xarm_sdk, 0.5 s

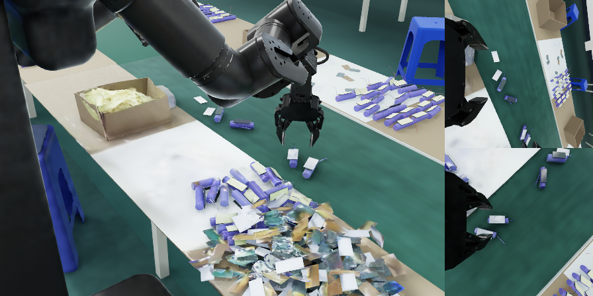R 490 -123 62, 10 10 -99, 71 -71 0, 59. L 431 259 126, 54 -20 -82, -35 -94 0, 103. Camera -246 -875 655, 49 71 -51, 82 -57 0
right.set_servo_cartesian([490.1, -123.4, 62.0, 179.9, -8.4, 44.9])
right.set_gripper_position(467)
left.set_servo_cartesian([431.2, 258.5, 126.4, 179.9, -35.1, -20.5])
left.set_gripper_position(815)

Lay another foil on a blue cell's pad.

right.set_servo_cartesian([465.1, -167.5, 106.7, 180.2, -8.8, 45.3])
right.set_gripper_position(848)
left.set_servo_cartesian([447.9, 252.3, 94.8, 180.1, -24.1, -30.1])
left.set_gripper_position(697)
